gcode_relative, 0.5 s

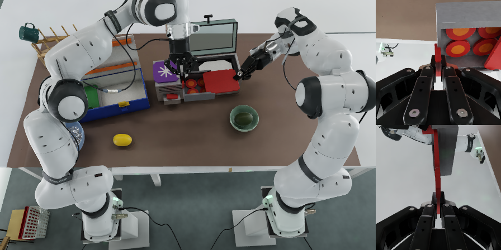R 418 -184 274, -65 76 -4, -2 -7 -100, 7. L 397 33 300, -51 -7 -86, 8 -100 3, 9. Camera -230 27 1163, 44 -1 -90, -2 -100 0

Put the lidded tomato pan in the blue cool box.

T1 G91 G1 X-0.1 Y-0.1 Z-0.4 A0.0 B0.0 C0.0 S0.0
T2 G91 G1 X0.4 Y0.2 Z-1.0 A0.0 B0.2 C-0.1 S0.0
